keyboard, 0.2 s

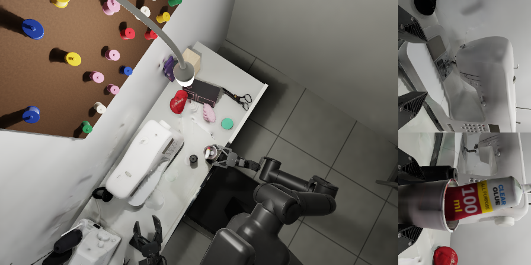R 47 1065 8, -96 13 26, 26 0 96, 64. L -260 972 -311, -33 33 88, 94 1 35, 79. Camera 1154, 0 99 11, 100 0 0

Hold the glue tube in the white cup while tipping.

R> s6 x41 L> d2 r2 w1 e2 x9
